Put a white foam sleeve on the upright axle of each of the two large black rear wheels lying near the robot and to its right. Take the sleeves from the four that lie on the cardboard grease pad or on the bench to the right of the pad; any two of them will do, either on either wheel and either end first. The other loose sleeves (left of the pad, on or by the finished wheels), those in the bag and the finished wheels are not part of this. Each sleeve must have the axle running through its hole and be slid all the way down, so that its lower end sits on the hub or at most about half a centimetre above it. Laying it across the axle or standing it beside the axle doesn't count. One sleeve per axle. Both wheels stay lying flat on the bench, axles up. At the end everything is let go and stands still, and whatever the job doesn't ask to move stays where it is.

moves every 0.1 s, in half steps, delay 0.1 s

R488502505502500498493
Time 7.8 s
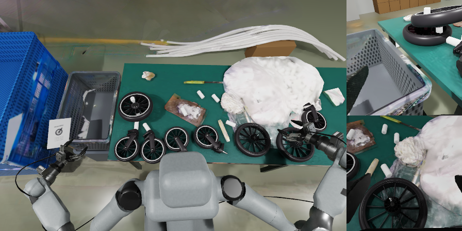C565 R649723344458557571586498552101e637712217 L366759330544528585589501454101e396739201

R475504510502498496493
R453508516503494494489e491478485
R444510521505492493492e491474485
R435518520501490492489
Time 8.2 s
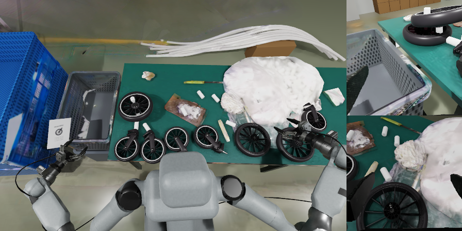C565 R643724347459556572585494553091e637711216 L366759330544528585589501454101e396739201

R430518524503488490492
R428518526503484492489
R426518527503482492493
R430518526503482492489
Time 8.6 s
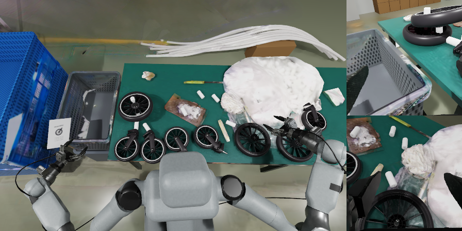C565 R632726351457557570580488559080e637710216 L366759330544528585589501454101e396739201

R430518524503480492492
R432520524503478492489
R432522526503476492492
R432522526501476492489
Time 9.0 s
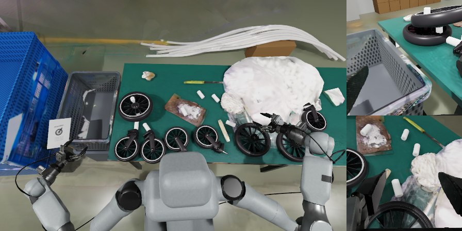C565 R616730357450558565569481570065e640711222 L366759330544528585589501454101e396739201

R432522524501476492492
R434524524499474492489
R434526524499474492492
R434526524499472492495
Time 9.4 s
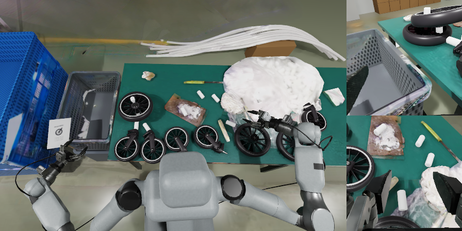C565 R602734362443560556554476581053e645710233 L366759330544528585589501454101e396739201

R438526524499472492500
R438526526499470492500
R440528523497470490500
R440528523497470490500
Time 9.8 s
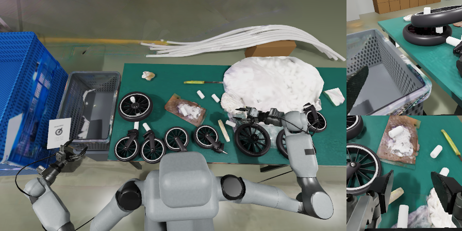C565 R591738366437563545537473589050e648710245 L366759330544528585589501454101e396739201

R438524526499468490500
R440524527499468488500
R440524527499468488500
R442526525501466488500
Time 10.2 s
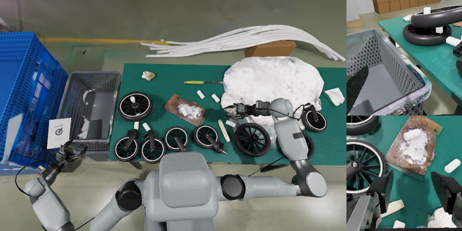C565 R576745371434570527510473596050e649711267 L366759330544528585589501454101e396739201

R442528525501466486500
R442528525499466486500
R440528527501464486500e471482601
R444530527503464484500e464472597
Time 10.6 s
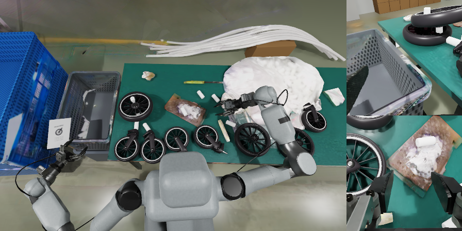C565 R563751376436577510482473594050e645712288 L366759330544528585589501454101e396739201

R450530524502466482500
R450528524504466482500
R450530524504466482500
R450530524505466484500
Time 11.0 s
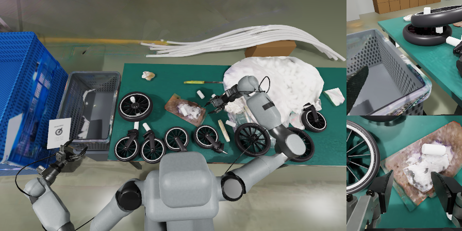C565 R553756379445583498458474587050e638708305 L366759330544528585589501454101e396739201

R454530524506466481500
R458530524508466481500
R458530522510466481500
R462532521510468481500
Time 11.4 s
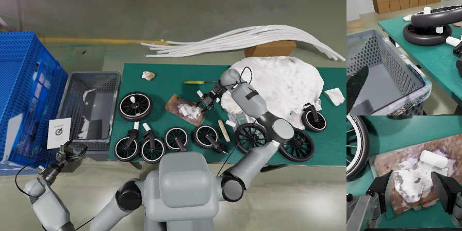C565 R541763384459590489431477569050e625700322 L366759330544528585589501454101e396739201

R462530519513466483500e438456546
R462530519515466483500e439454539
R466530519515468483500
R465530517515468485500
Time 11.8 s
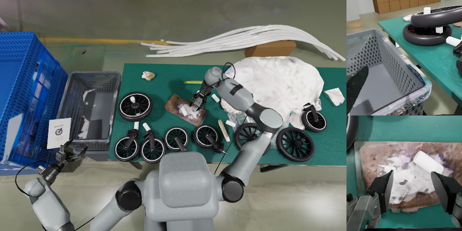C565 R533770388473596490414481548050e613693331 L366759330544528585589501454101e396739201

R465530517517468486500e446466525
R467532513517466486500e449458518
R477528512519466484500
R479524510519468488500
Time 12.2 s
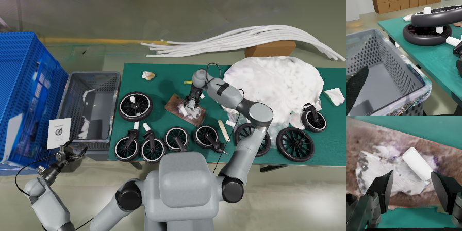C565 R526776391484599497404485523050e603688336 L366759330544528585589501454101e396739201

R478522506519468490500
R486516499512480495500e484476501
R488514497512478495500e488474497
R497510506517472492500
